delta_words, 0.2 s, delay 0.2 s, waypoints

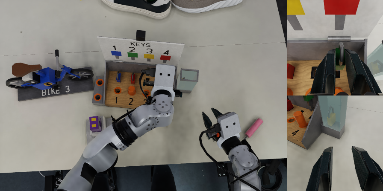R 191 741 151, -36 41 84, 92 1 39, 26. L 60 724 268, 10 54 84, 99 0 -12, 12. Camera 835, 0 96 27, 100 0 0

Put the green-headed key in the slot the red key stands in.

R right 0 tipaway 0 open 1 L left 1 up 17 near 5 tipnear 2 cw 1 close 12
